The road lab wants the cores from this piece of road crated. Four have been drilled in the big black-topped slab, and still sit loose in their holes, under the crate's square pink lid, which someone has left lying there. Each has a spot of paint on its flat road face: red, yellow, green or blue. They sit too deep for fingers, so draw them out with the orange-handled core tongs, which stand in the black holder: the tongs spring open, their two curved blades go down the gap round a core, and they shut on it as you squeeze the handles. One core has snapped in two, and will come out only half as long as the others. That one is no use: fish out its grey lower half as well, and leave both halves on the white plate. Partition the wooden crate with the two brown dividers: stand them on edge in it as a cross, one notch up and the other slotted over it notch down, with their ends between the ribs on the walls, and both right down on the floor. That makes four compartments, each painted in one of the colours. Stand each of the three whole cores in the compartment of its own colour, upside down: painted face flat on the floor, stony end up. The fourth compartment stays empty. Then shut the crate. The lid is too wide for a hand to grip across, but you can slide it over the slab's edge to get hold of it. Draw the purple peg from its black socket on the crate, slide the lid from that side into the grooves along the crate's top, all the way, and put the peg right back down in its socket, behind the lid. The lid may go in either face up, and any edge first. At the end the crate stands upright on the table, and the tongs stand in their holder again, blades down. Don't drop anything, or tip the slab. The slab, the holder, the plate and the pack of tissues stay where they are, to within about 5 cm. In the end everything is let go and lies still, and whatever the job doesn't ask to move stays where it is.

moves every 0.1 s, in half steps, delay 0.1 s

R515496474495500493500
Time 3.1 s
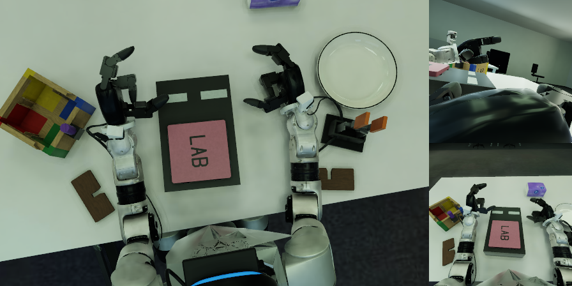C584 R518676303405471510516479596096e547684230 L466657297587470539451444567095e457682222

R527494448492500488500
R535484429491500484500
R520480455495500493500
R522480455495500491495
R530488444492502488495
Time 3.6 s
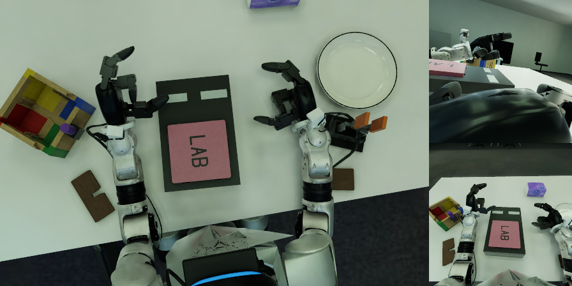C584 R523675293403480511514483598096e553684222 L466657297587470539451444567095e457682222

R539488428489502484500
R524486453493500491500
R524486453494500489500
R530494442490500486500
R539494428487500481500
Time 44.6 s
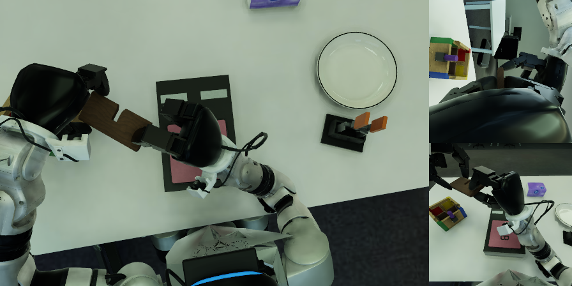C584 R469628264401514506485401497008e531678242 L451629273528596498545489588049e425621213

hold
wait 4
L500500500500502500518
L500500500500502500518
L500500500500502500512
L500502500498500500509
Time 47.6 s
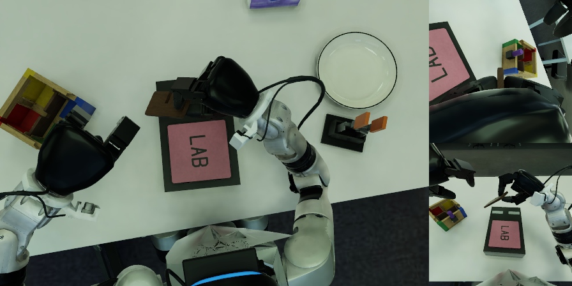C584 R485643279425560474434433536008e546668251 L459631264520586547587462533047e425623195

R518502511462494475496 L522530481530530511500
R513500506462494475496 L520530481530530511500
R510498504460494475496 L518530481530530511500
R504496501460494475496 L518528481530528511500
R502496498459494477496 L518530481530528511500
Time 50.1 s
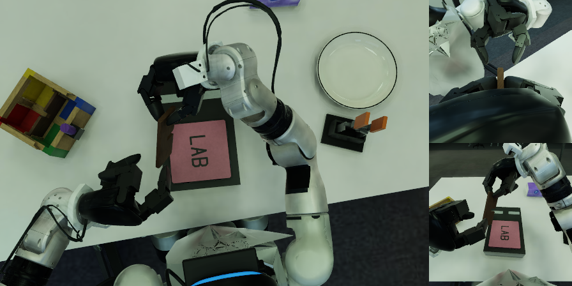C584 R478638271469542415410516541008e531640261 L470644253542551575590485459044e425624193

R502494500
R502496502
hold
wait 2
L505506509502498502500
L509512516502496502500
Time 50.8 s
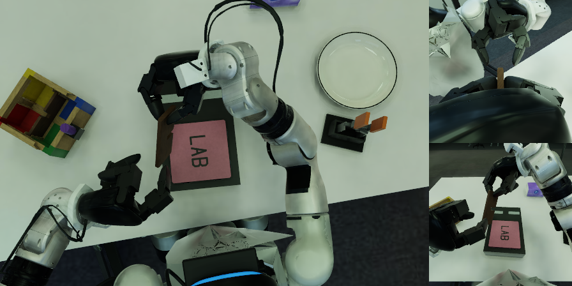C584 R478638271468541415410515541008e531639261 L471645253542551575590485460044e425624194

L513514519501494504500
L508510512
L507508509
L507508509501498504500
L510510512
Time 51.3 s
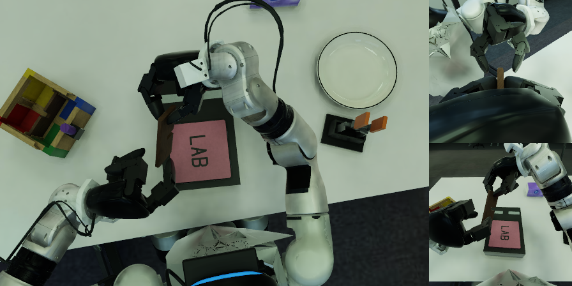C584 R478638272468541415410515541008e531639261 L472647256539551577592486463044e424625197

L510510512501498504500
L510510512
L505506507501498504460
L504504503502500502460
L502502500502500502472
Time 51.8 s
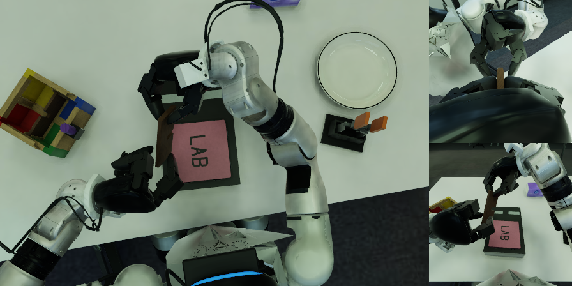C584 R478638272468541415410515541008e531639261 L474648258537552577593487465013e423626200

L502500500502500502489
hold
hold
hold
hold
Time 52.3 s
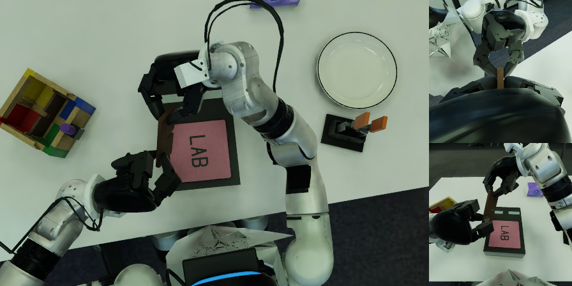C584 R478638271468541415410516541008e531639261 L474648258536552577593487465008e423626200

hold
hold
hold
R500500500500500500526
R500500500500500500526
R500500500500500500519
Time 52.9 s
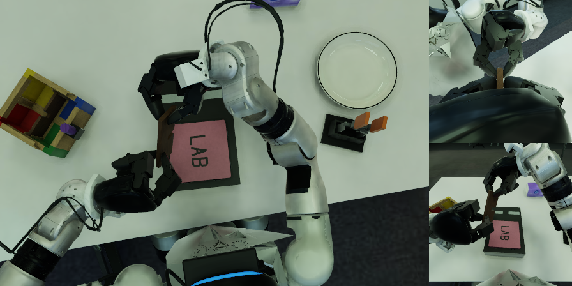C584 R478638272468542415410515541015e531639261 L474648258536552577593488464008e423626200

R500500498498500500513
R500500498498500500510
R500500498500500500508
R500500498500500500507
R500500498500500500506
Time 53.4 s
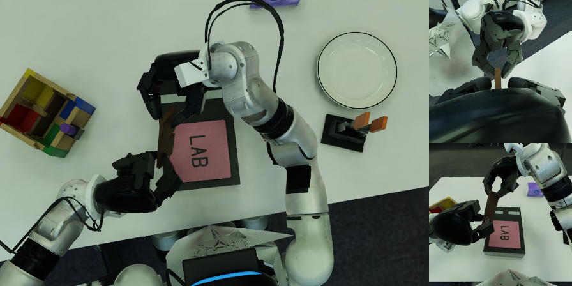C584 R478637271468541415410515541023e531639261 L474648258536552577593488464008e423626200

R500500500500500500505
R502500500500500500505
R510490524500500500505
R520478548502502500505
R527476564508506499506
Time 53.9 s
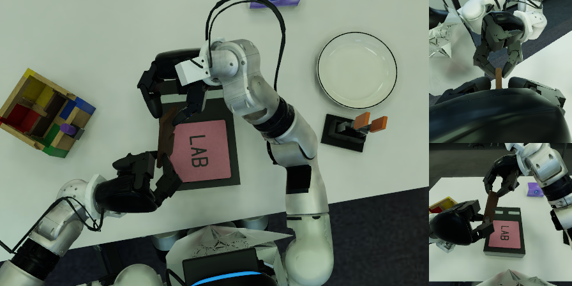C584 R479635275468542415410515541023e531637261 L474648258536552577593488464008e423626199

R533482567514510498506
R537488567523516498508 L479496506490488498496
R539492568529520497507 L457490515481476495496
R543494566535524496509 L440488520473468493496
R544494564538524494508 L437490522471466493496
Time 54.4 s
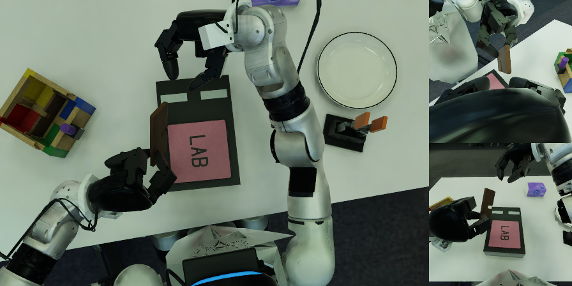C584 R487632287459552425415508552026e531630260 L470647260531556577595485473008e424625197

R548490563540522493509 L437492522471466493496
R548490561540522491508 L437492522471464493496
R555490558540522491509 L435494521471464493496
R555490556541520489509 L436494519471464493496
R558488553543518487510 L434496519471464493496
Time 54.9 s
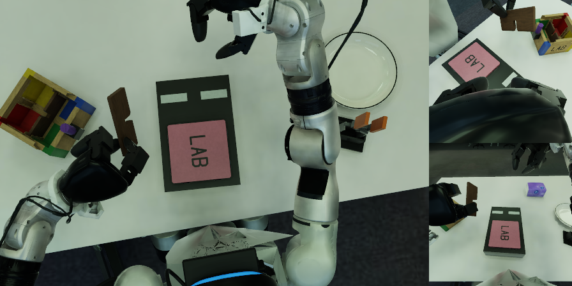C584 R499629302450573454426492567031e537627259 L455645265513572568597477505008e425624194

R560488551541518487509 L434496519473464493496
R565484546541516485510 L435498521473466493496
R565486544539516485509 L437500522473466493496
R566484538542514483510 L437502522473466493496
R567484534542512481509 L438502520473464493496
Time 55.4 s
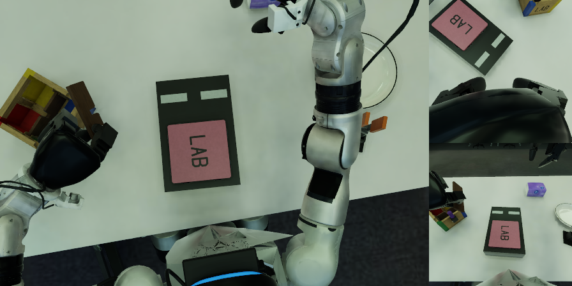C584 R514625312452587486434476571038e543625258 L441646269500585552591478535008e424624197

R568486528541508477510 L438502520475466494496
R567488526539506476509 L438504520475466494496
R570490520537506474510 L435506521475466494496
R571488514539504474509 L435506521475464492496
R568490506537500472511 L436508519475464492496
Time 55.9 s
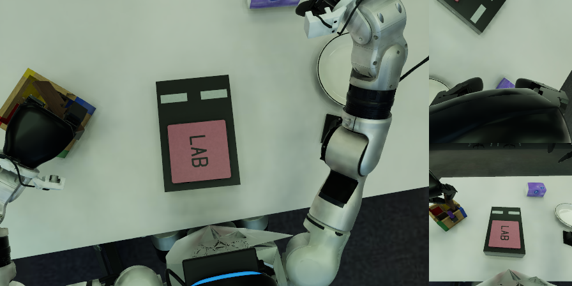C584 R531621318467593516435465567045e551624255 L428649274492594532578486561008e423625204

R565494501536496470510 L436512519475464494496
R562500493532492467512 L436516517475464494496
R563508487528490466510 L436516517475464494496
R563518475525486464511 L441520514479468494496
R561522466521484463510 L449522513483472495496
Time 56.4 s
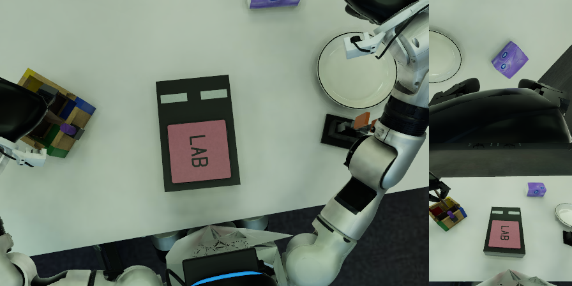C584 R547620316486591539424465555053e560625250 L415654279491599510559498581008e423627213

R552530456514480464509 L462526506489480496496
R545534451508478467507 L475530502492488497496
R532532459504480474506 L486524500496494497496
R526534456499480480505 L493510503
R529538450495480481505 L496500501
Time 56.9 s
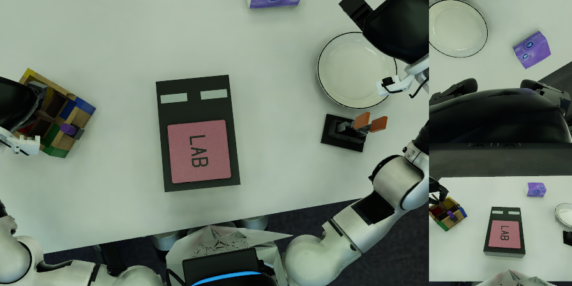C584 R559626306501589545412480542057e569627243 L410660280493600503551501586008e424629218

R532540445493482483505
R527542440490482486505
R523544437488482488505
R518538434487480492505
R508522457492486497500
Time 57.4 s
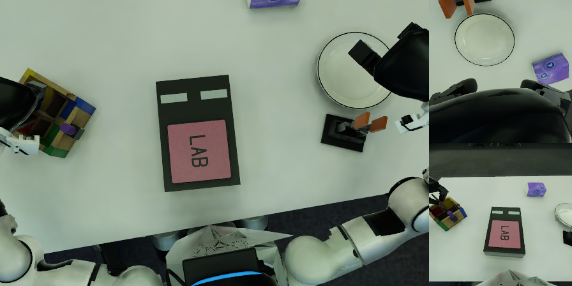C584 R567635292508592538406495533058e575628234 L410660280493600503551501586008e424630218

R508524455490488500500
R512528445487488502500
R518534434484490501500e511486447
R510532441486490502500e507480448
R509540451484492501500
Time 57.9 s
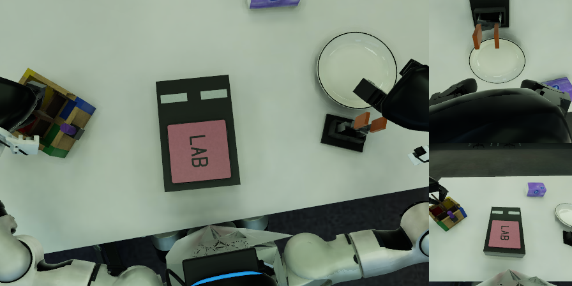C584 R570640280506595531403498526058e577627226 L410660280493600503551501586008e424629218

R511544461482496501500
R511534470486498502500
R510528479491500503500
R510528488494502501500
R509526493494504501500
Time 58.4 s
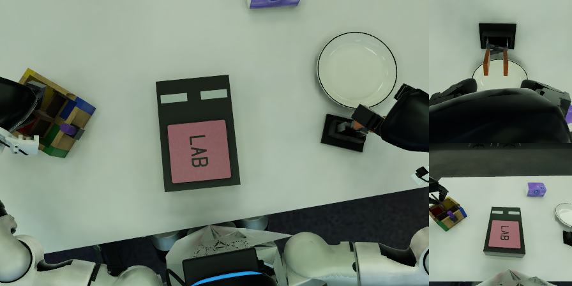C584 R571647273505597523402500522058e578624219 L410660280493600503551501586008e424629218

R509522495496504501500
R509520495
R511520494
R511520494496504501500
R511516496496504499500
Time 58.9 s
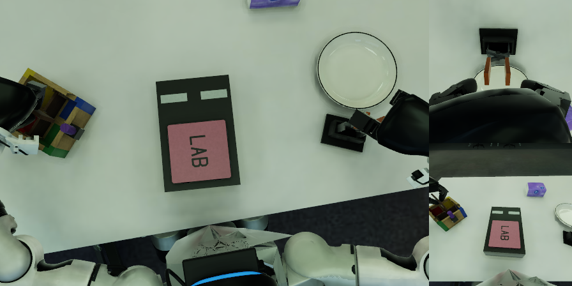C584 R571651272504598521402500522058e577623217 L410660280493600503551501586008e424629218

R509510497
R508506499
R508504499
R508502499
R508502499
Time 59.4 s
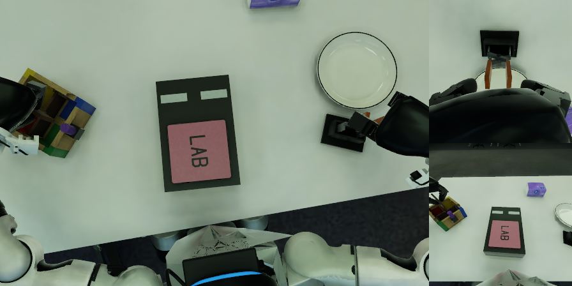C584 R572652272505598520402500522058e577623217 L410660280493600503551501586008e424629218

R506500499
hold
hold
hold
hold
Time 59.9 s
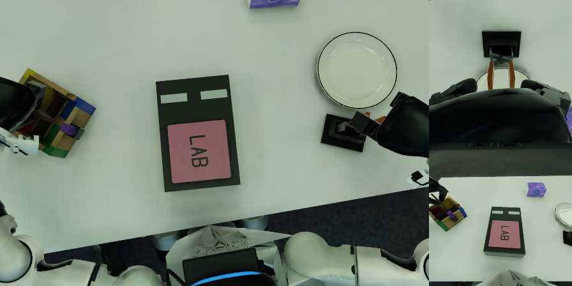C584 R573652272505598520403501523058e577623217 L410660280493600503551501586008e424629217

hold
L502504498504498511496
L504510499509498520496
L509516497511498528496
L508520499515498533496
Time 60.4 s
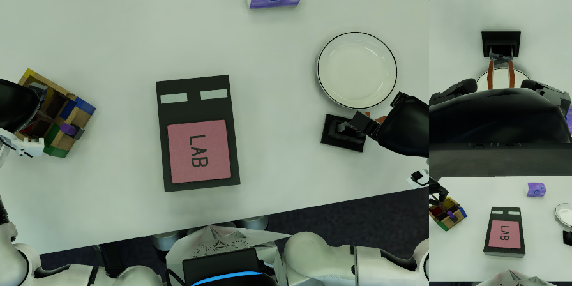C584 R572652272505598520403500523058e577623217 L411661280483598507550503586008e423629214

L508518499516496537496
L510518500517498540496
L506514501514498527496
L500514500508498514496
L496514501
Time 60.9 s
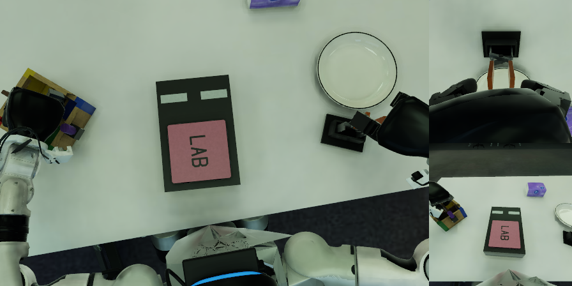C584 R572652272505598520403500523058e577623217 L412665279464592515548505587008e422629208

L496516499
L505512497
L509506493
L505504497497502495496
L494504499492500488496
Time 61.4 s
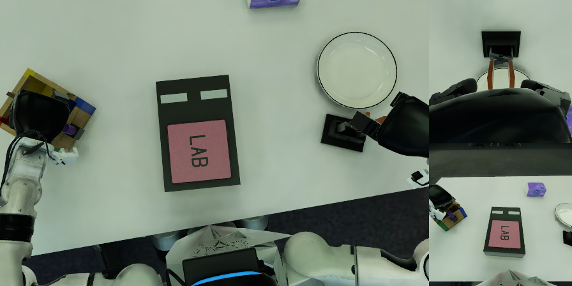C584 R572652272505598520403500523058e577623217 L413668279464592516548504587008e422630209

L492506501489500482496
L491504503489498480496
L491502503489498480496
L493502503489498480496
L493502503490500478496
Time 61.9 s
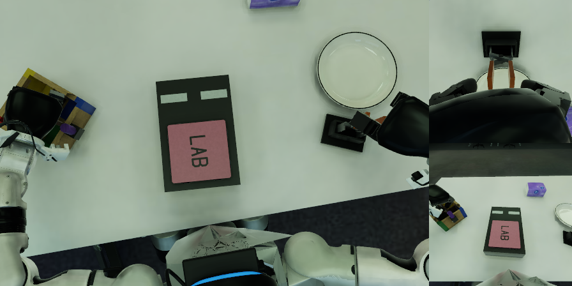C584 R572652272505598520403500523058e577623217 L412670280476597507549506587008e423630212

L491500505490500478496
L493506503492498486496
L494510499497498493496
L498516498
L498522500
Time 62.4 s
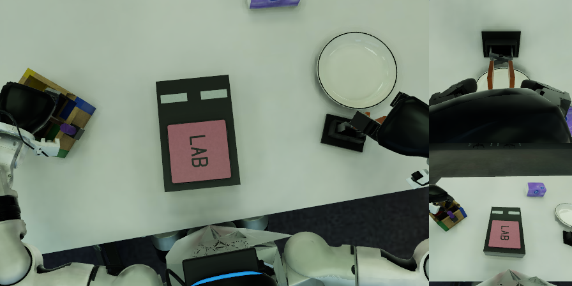C584 R572652272505598520403500523058e577623217 L411672280485599502550506587008e423632216

L496526499
L496526499
L496526499500498502496
L496524499
L498520498
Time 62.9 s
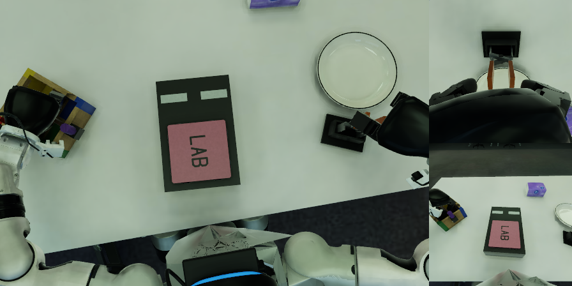C584 R572652272505598520403500523058e577623217 L411677280486599502549505587008e423634216

L498518498
L498518498499500504496
L498520498
L498516498
L498510498
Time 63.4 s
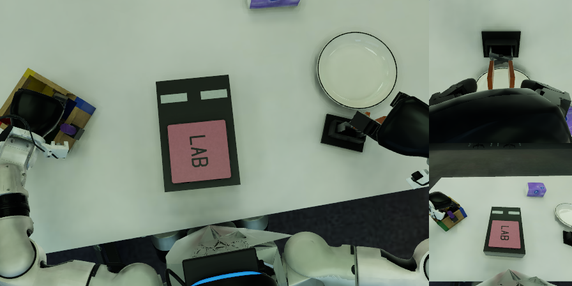C584 R572652272505598520403500523058e577623217 L411681280485599502549506587008e423635216

L498504498
hold
L498504498
L498504498
hold
hold
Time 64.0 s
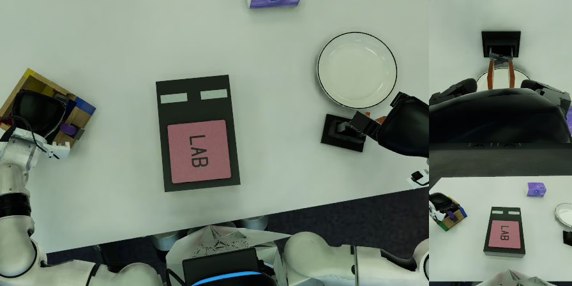C584 R572652272505598520403500523058e577623217 L411681280484599502549506587008e423635216

hold
L498500500500500500518
L498500500500500500518
L498500500500500500512
L502498500500500500510
L502498502500500500508
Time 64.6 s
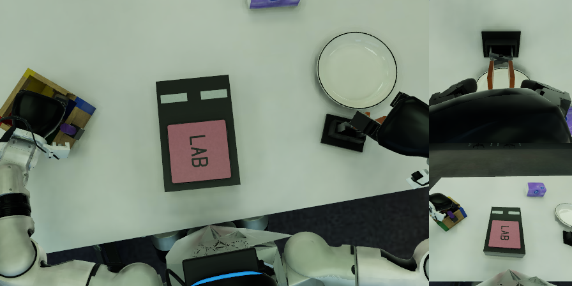C584 R572652272505598520403500523058e577623217 L411681280484599502549507587014e423635216

L502498502500500500507
L500498502502500500506
L500498502502500500505
L502472498500500498505
L507448495500502498505
L521424485499504496510
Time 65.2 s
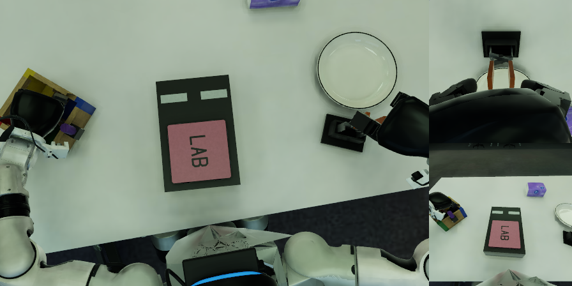C584 R572652272505598520403500523059e577623217 L410677280483599502549507587016e423633215

L534416480497504493510
L557412473495508491516
L574412472494512489515
L583432478494516489520
L584450484495518491517
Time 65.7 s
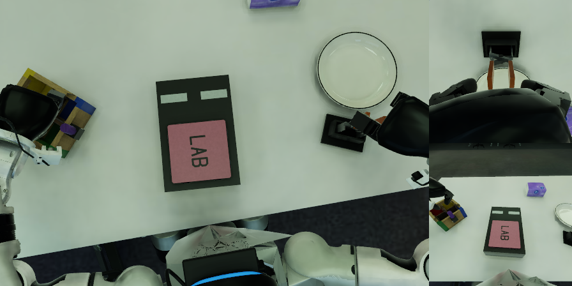C584 R572652272505598520403500523059e577623217 L421657275487599501554507584028e423627209

L582462486495518491513
L581472488497518491516
L583482490497520491514
L585488490497522493512
L558492494499516496509
